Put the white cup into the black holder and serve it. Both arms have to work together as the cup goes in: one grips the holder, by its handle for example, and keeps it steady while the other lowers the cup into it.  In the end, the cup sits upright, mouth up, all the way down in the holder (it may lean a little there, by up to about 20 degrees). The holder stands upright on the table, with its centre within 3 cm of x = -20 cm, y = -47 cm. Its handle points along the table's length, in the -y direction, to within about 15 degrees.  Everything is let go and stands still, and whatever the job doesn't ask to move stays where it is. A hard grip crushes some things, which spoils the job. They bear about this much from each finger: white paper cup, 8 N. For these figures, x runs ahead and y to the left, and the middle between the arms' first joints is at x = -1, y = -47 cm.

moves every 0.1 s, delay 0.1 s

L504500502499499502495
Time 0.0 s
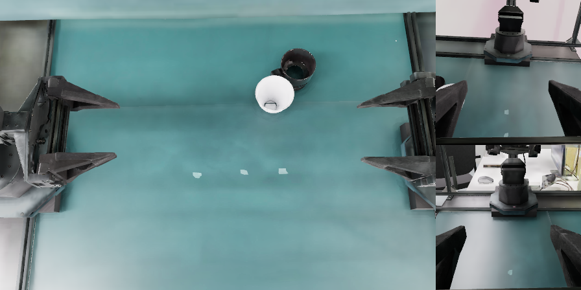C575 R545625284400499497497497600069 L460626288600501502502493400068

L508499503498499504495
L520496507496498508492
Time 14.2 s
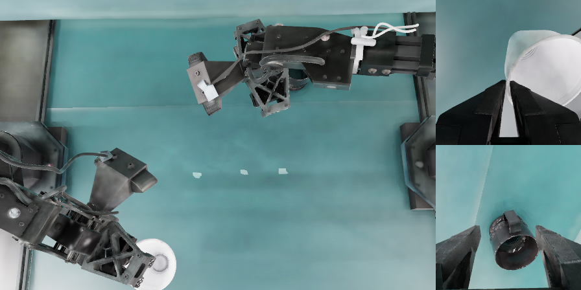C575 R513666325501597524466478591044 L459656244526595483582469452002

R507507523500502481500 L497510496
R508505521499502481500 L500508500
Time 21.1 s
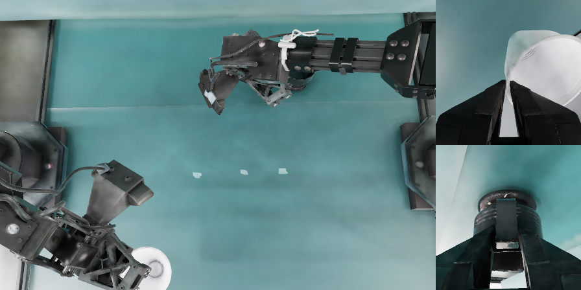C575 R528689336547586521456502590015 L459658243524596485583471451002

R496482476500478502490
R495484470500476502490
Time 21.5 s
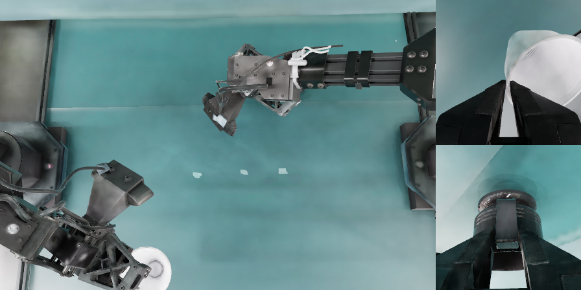C575 R527686328539586532434502575015 L458658243524596485583471451002

R496491463500476501490
R497493462500476501490
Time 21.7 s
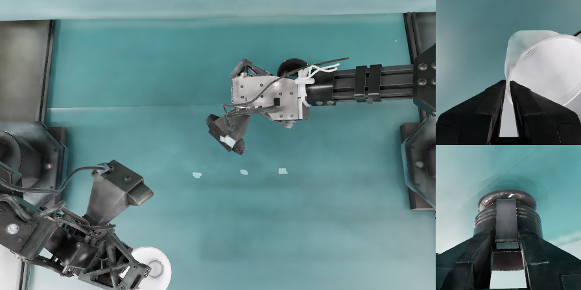C575 R526685322534586537424502565015 L458658243524596485583471451002

R497494462500476501490
R496495460500476501490
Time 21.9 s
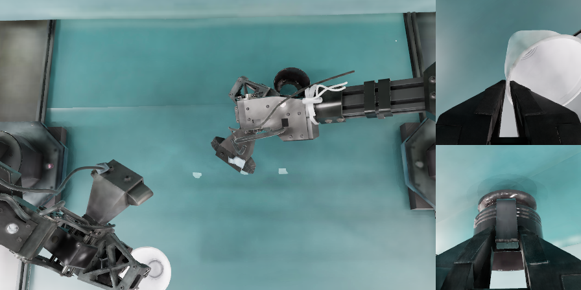C575 R525685315529586542416502554015 L458658243525596485583471451002

R496494460500476502490
R497495460500476501490
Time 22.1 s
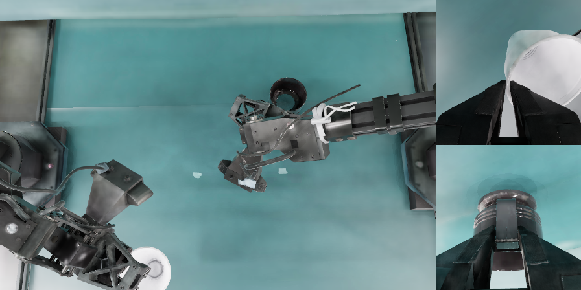C575 R524685308523586545409502542015 L458658243525596485583471451002

R497495461500476501490
R497495460500476501490
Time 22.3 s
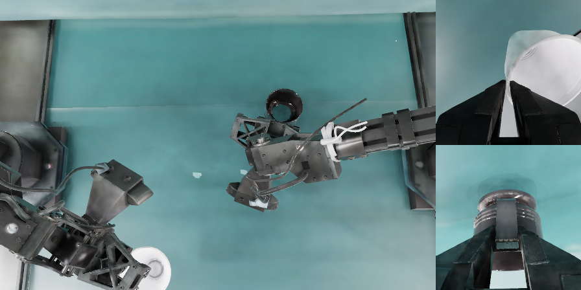C575 R524685302516586548404502529015 L458658243525596485583471451002

R497496461500476501490
R497496461500476501490
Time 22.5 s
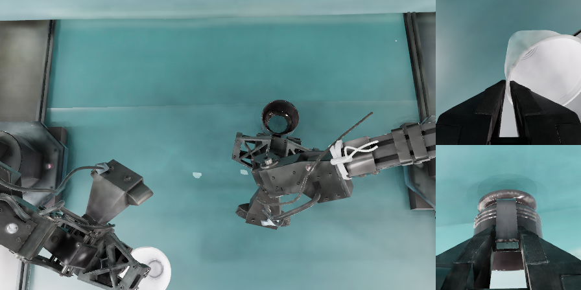C575 R523685295509586550401502515015 L458658243525596485583471451002

R498496461500476501490
R497496461500476501490
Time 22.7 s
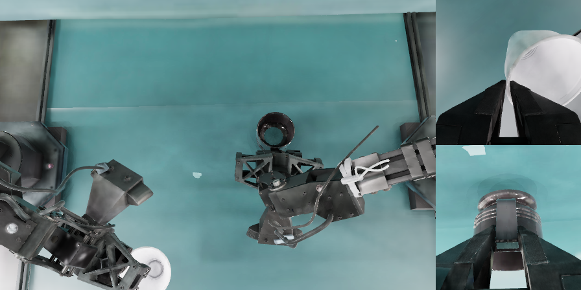C575 R522685288502586550400502501015 L458658243525596485583471451002

R498496462500475500490
R497496463500475501490
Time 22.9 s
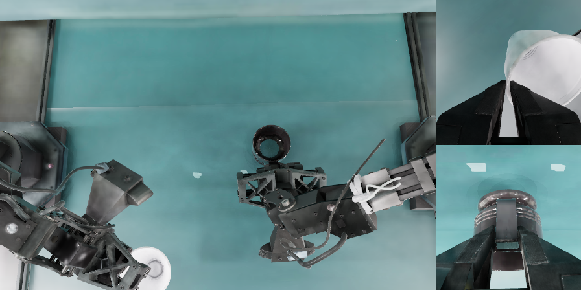C575 R521685282495586550401502486015 L458658243525596485583471451002

R497496464500476501490
R497496465500476501490
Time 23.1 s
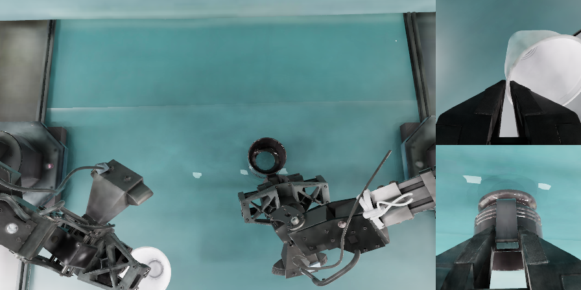C575 R521685275487586549404502472015 L458658243525596485583471451002

R496497465500476501490
R497496466500476501490
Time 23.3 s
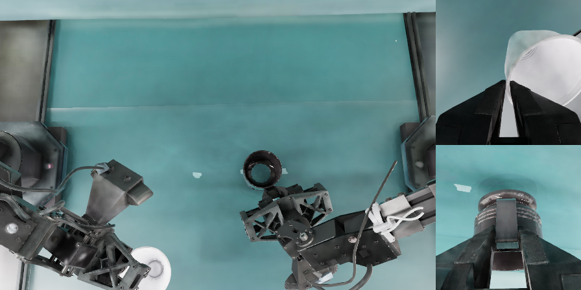C575 R520684270481586546409502459015 L458658243525596485583471451002

R497496466500476501490
R497497467500476500490
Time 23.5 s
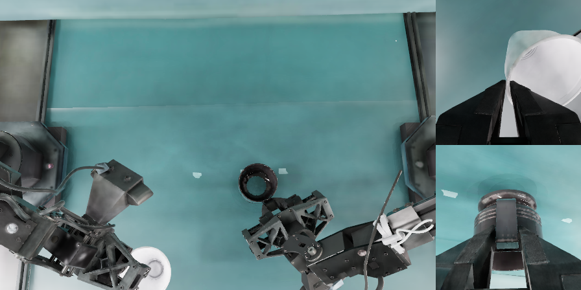C575 R519684264474586543416502447015 L458658243525596485583471451002

R496497469500476500490
R496496471500476501490
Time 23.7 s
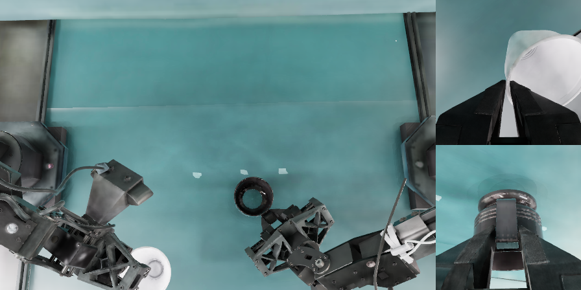C575 R518685258469587539424502435015 L458658243525596485583471451002

R495496471499476501490
R496496472499476501490
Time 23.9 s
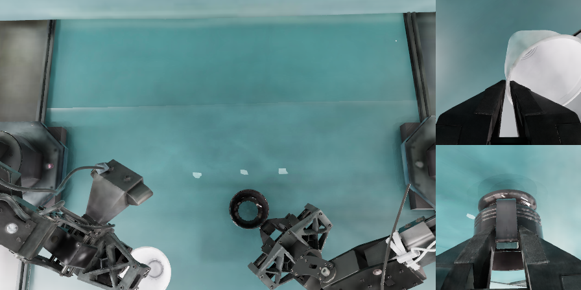C575 R517685254464587534434502425015 L458658243525596485583471451002

R496496474500477501490
R496496475500476501490
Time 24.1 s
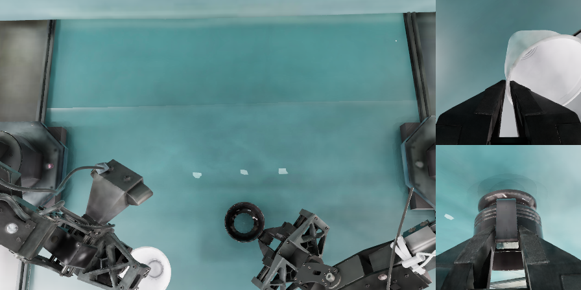C575 R515685249459587529445502416015 L458658243525596485583471451002

R497496477499476501490
R496496479499477501490
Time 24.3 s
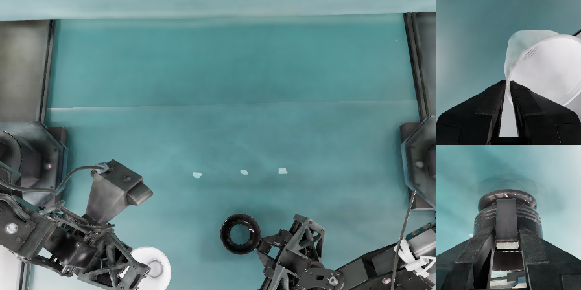C575 R514685246456587523458502409015 L458658243525596485583471451002

R496497482499477501490 L507504500
R497498484499476501490 L514507500
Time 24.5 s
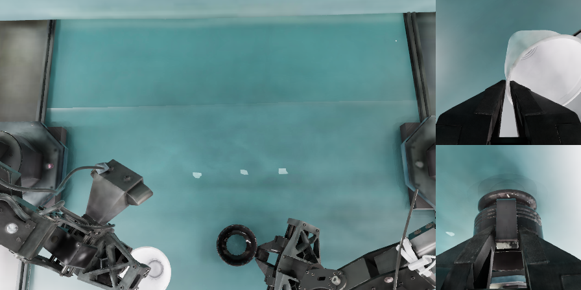C575 R513685242453587516472503404015 L459658243525596485583471451002

R498499489499479501490 L527510500500502500500
R498501494499483501490 L538511501499503500500
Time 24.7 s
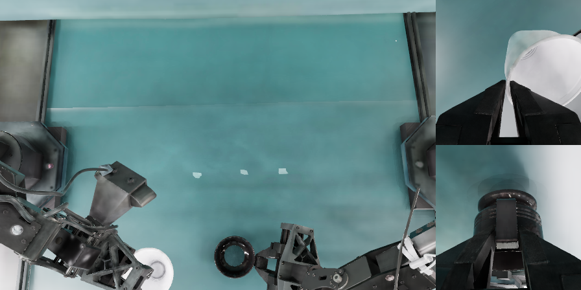C575 R513685239451587509486503401015 L461660242524596485582471450002

R498502499499487501490 L540510503499502500500
R499503501499490501490 L540509502499502500500
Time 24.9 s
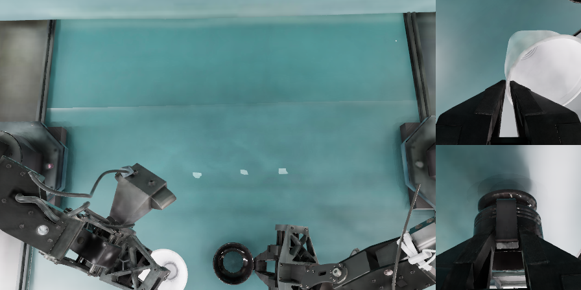C575 R512686239450587505495503400015 L468662242524596484581471448002

R500503502499492501490 L538507502500502500500
R500503502499494501490 L535506501
